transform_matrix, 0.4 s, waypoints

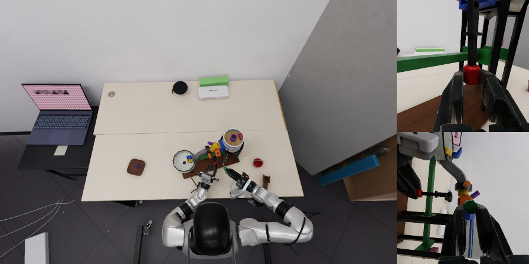R 254 -89 222, 63 77 -11, 4 10 99, 13. L 326 -39 99, 88 -42 22, -45 -89 8, 19. Camera 20 39 1116, 44 0 -90, -2 -100 -1
right matrix: -0.778 0.044 0.627 0.254 0.628 0.100 0.772 -0.089 -0.028 0.994 -0.106 0.222; gripper: 0.013
left matrix: -0.161 -0.445 0.881 0.326 0.162 -0.892 -0.422 -0.039 0.974 0.075 0.216 0.099; gripper: 0.019

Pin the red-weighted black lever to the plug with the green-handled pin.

right matrix: -0.778 0.044 0.627 0.254 0.628 0.100 0.772 -0.089 -0.029 0.994 -0.105 0.222; gripper: 0.000
left matrix: -0.181 -0.458 0.870 0.331 0.195 -0.884 -0.425 -0.055 0.964 0.093 0.249 0.108; gripper: 0.006
